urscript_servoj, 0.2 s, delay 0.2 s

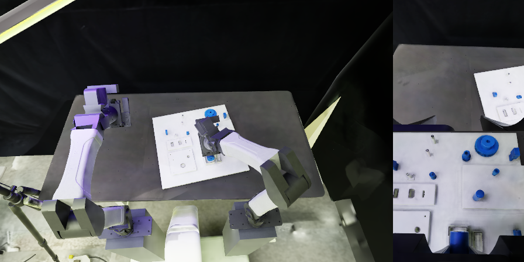R joints 33 82 50 -29 13 22, 268 -96 64, 52 9 -85, 15 -99 -1, 29. L joints 0 72 73 -42 1 0, 337 248 233, 75 -1 -66, -1 -100 0, 73. Camera -196 -26 926, 56 -2 -83, -6 -100 -2
servoj([0.5844, 1.4307, 0.8779, -0.5014, 0.2184, 0.3779]) # right
rq_move(155) # right
servoj([0.0024, 1.2589, 1.2740, -0.7358, 0.0102, 0.0034]) # left
rq_move(3) # left

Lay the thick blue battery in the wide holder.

servoj([0.5833, 1.4719, 0.8438, -0.4193, 0.2183, 0.3744]) # right
rq_move(255) # right
